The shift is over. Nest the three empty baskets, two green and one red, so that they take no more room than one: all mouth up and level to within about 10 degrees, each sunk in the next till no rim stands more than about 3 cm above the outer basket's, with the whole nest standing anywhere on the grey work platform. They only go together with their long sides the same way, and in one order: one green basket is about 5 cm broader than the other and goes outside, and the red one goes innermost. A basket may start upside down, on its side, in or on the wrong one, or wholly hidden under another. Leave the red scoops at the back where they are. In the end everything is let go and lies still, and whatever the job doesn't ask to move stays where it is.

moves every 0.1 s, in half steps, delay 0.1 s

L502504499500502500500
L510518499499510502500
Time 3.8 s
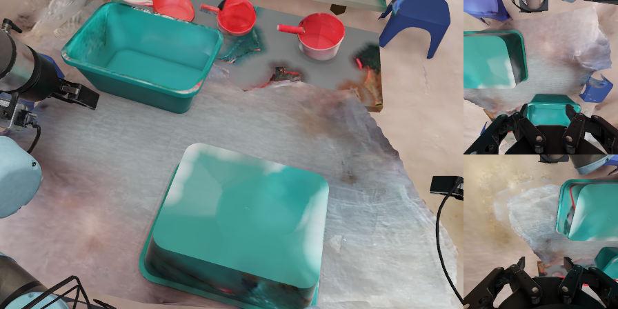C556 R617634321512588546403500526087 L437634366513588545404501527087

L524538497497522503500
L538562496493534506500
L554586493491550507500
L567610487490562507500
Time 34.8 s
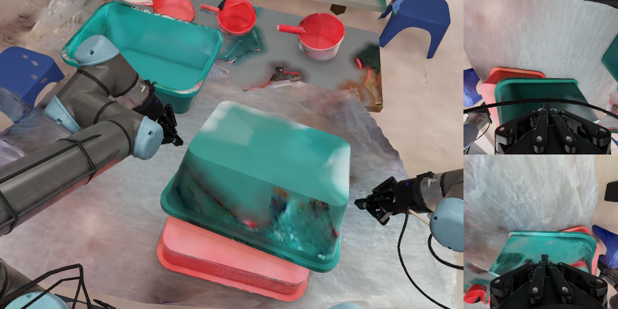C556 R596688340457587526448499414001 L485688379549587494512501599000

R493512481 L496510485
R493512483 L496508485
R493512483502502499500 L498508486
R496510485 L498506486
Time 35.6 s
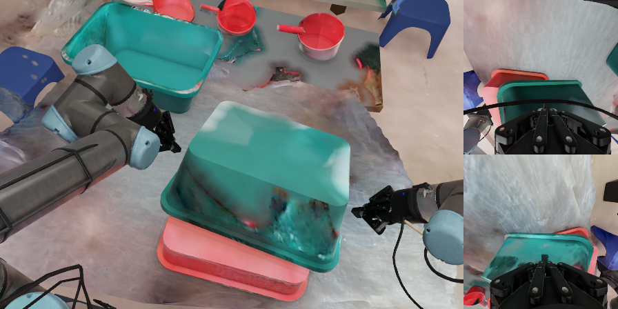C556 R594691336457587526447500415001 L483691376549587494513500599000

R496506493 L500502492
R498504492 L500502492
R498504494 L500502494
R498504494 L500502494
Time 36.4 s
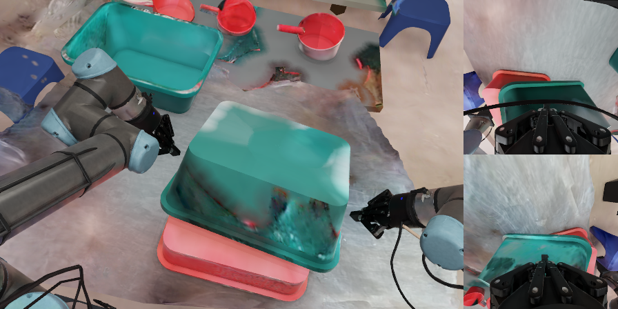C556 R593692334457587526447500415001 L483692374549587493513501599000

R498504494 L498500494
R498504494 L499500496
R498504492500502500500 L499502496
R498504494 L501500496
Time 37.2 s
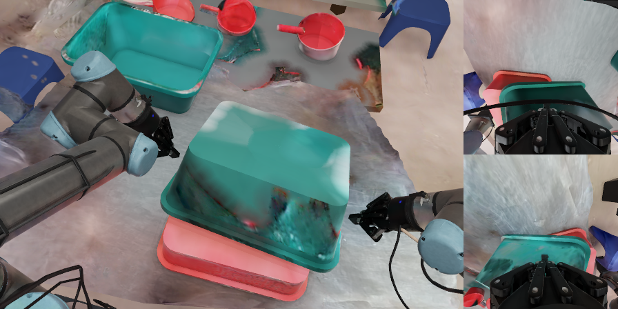C556 R593693332457586527447500415001 L483693373549587493513501599000

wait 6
R497502503 L502504499
R495504504 L504506499
R491506505 L508508498
R489506505 L507508496
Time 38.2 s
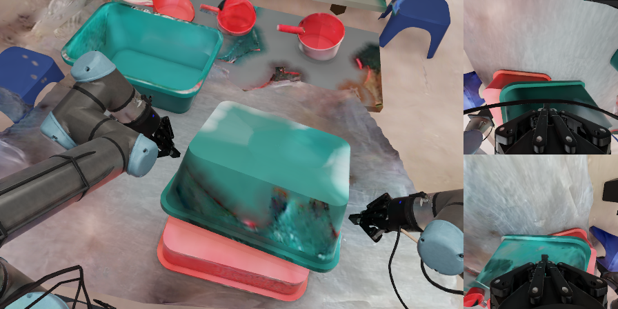C556 R593693332458587527446500416001 L483693373549587493513500599000

R488506503 L509510495
R490506503 L507508496
R490504503 L508508498
R492504502 L506506498
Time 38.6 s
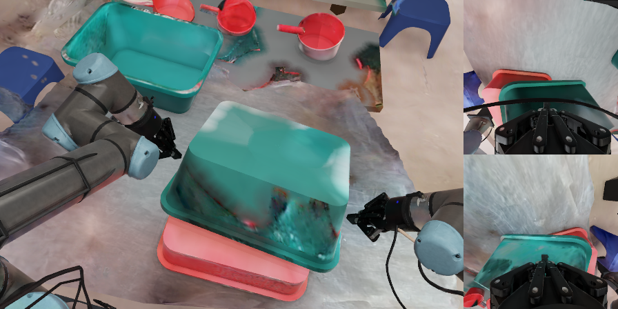C556 R592694333458587527446500416001 L484694372549587493513500599000

R490504503 L508506498
R491504505 L508506498
R493504504 L506504498
R493502504 L506504498
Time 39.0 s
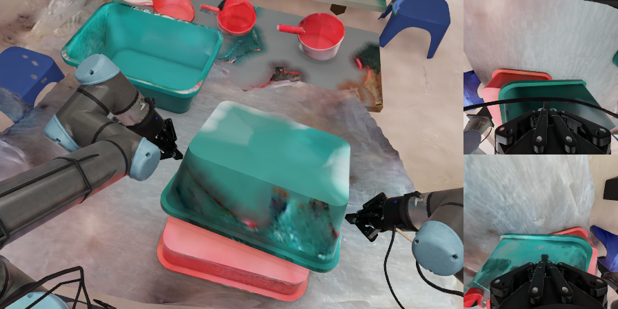C556 R591694333458587527446500416001 L485694372549587493513500599000

R492502502 L506504498
R492502502 L505504496
R492502502 L505504496
R492500502 L505502496
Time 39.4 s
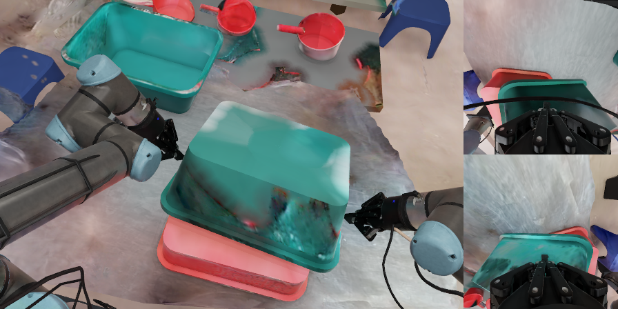C556 R590694333458587527446500416001 L486694372549587493513500599000

R490500503 L506502498
R490500503 L508502498
R490500503 L506502498
R492500502 L506502498
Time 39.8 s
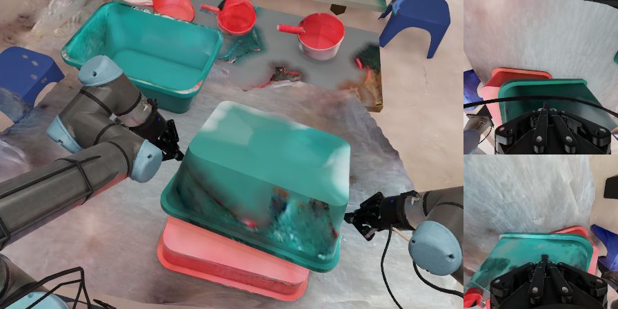C556 R589695334458587527446500416001 L486694371549587493513500599000

R494500502
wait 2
R497500503 L502502499
R497500503 L504502499
R497500503
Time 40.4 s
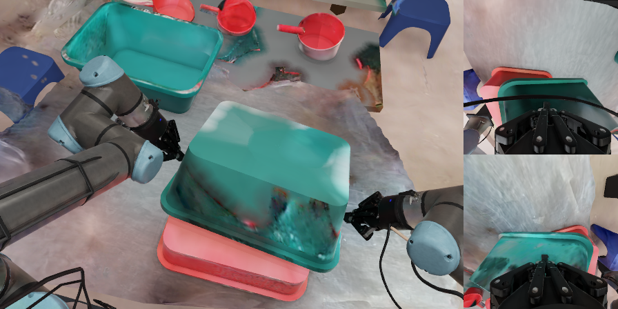C556 R589695334458587527446500416001 L487694371549587493513500599000

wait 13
R496500501 L503500497
R496500501 L505500496
R496500501 L505500496
R496500501 L505500496
R496500501 L505500496
R496500499 L505500496
R496500499 L505500496
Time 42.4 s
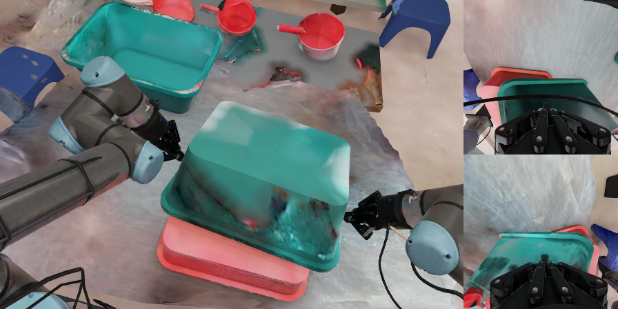C556 R588695334458587527446500416001 L487694371549587494513500599000

R496500499 L505500496
R496500499 L505500496
R496500501 L505500496
R496500501 L505500496
R496500501 L505500496
R496500501 L505500496
R496500499 L505500496
R496500499 L505500496
R497494505 L506494500
R498490509 L507490504
R499484513 L508484508
R500482515 L511480511
R500480516 L513476515
R501478518 L513474515
R502474520 L514472519
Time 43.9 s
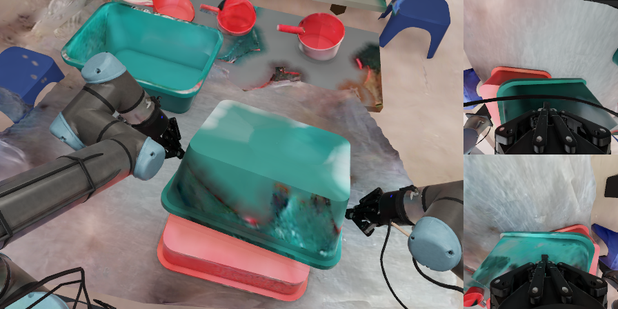C556 R589693336458587527446500416000 L487693373548587493513500599000

R503472524 L515468523
R504470528 L515466525
R506468529 L516464529
R507466531 L516464529
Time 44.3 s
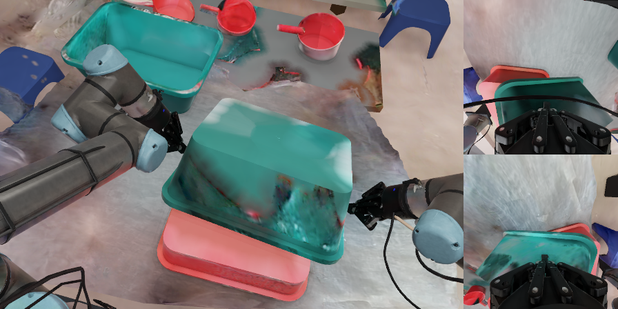C556 R590690338458587527446500416000 L488690375548587494513500599000

R507466533 L519464530
R508466535 L519464530
R508468535 L519464532
R508468535 L517464532
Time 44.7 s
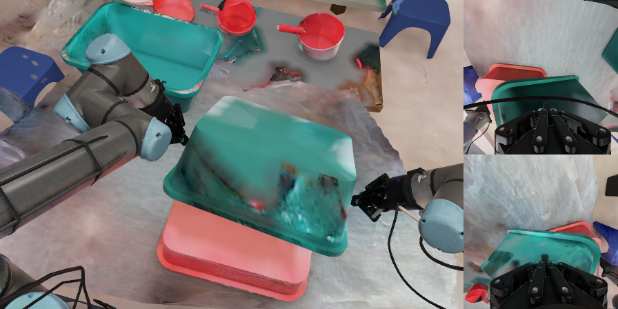C556 R591686342458587527446500416000 L490686379548587494513500599000

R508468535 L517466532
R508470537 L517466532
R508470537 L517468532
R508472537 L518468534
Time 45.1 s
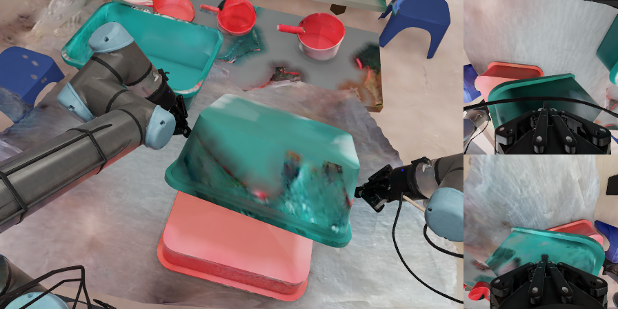C556 R593682346458587527446500416000 L491683383548587494513500599000

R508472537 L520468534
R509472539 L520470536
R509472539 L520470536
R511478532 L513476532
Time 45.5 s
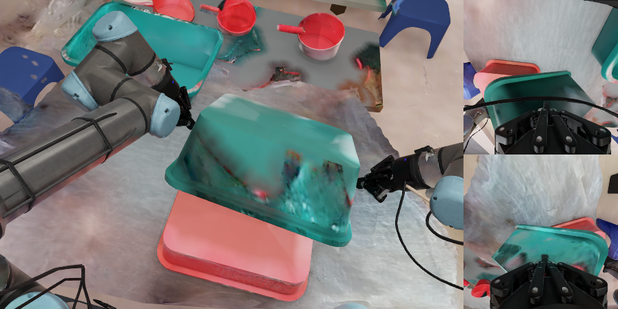C556 R594679350458587527446500416000 L494679387549587493513500599000

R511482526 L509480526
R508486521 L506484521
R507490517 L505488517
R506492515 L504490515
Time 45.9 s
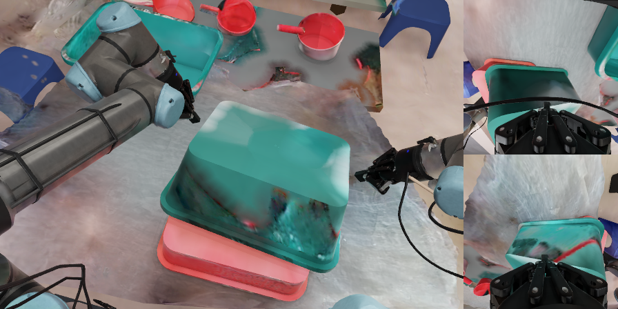C556 R595677354458587527446500416001 L495677390549587493513500599000

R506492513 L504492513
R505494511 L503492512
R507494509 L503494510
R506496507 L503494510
